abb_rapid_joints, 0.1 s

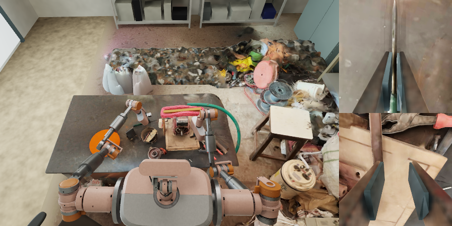R joints 137 -107 -89 -72 -11 117 74, 498 -165 94, 3 4 -100, -92 -38 -5, 24. L joints -137 -94 124 -47 -36 75 47, 662 184 28, 11 -33 -94, -95 -31 0, 4. Camera -164 -36 1345, 57 4 -82, 2 -100 -3
T_ROB_R: MoveAbsJ [136.5,-106.5,-89.0,-71.7,-11.3,116.6,73.8], vmax, fine, tool0;
T_ROB_R: g_MoveTo 24.4;
T_ROB_L: MoveAbsJ [-136.6,-93.9,123.9,-47.3,-36.0,75.5,46.5], vmax, fine, tool0;
T_ROB_L: g_MoveTo 4.1;

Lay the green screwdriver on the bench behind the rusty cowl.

T_ROB_R: MoveAbsJ [140.2,-105.4,-90.1,-64.6,-8.1,113.9,77.0], vmax, fine, tool0;
T_ROB_R: g_MoveTo 24.2;
T_ROB_L: MoveAbsJ [-136.9,-93.5,127.0,-45.4,-38.6,72.7,46.5], vmax, fine, tool0;
T_ROB_L: g_MoveTo 0.0;
